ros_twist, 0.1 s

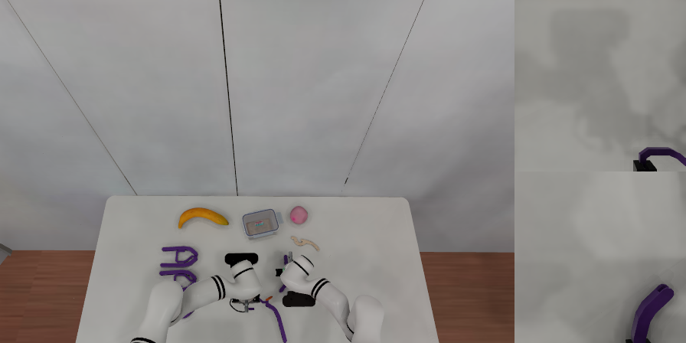R 420 -144 16, 24 1 -97, -3 100 1, 11. L 313 0 62, 0 1 -100, 0 -100 -1, 6. Camera 67 -22 1351, 50 -1 -87, -1 -100 1

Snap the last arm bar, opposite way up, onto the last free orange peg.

right_twist: {linear: {x: -0.027, y: 0.000, z: 0.120}, angular: {x: 0.03, y: 0.01, z: -0.23}}
right_gripper: {position: 0.000}
left_twist: {linear: {x: 0.000, y: 0.000, z: 0.000}, angular: {x: 0.00, y: 0.00, z: 0.00}}
left_gripper: {position: 0.000}
